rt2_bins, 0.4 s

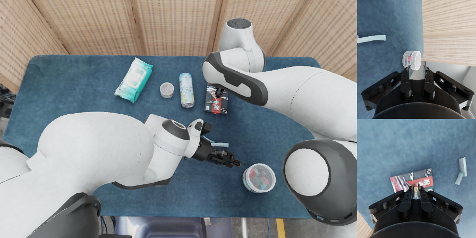R 668 -171 60, -14 -1 -99, -95 27 14, 11. L 368 -206 106, -23 -90 -38, -9 -37 93, 38. Camera 217 -28 848, 38 2 -93, 7 -100 1

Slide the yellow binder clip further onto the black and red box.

0 128 128 126 128 127 128 255 128 128 129 128 128 127 142
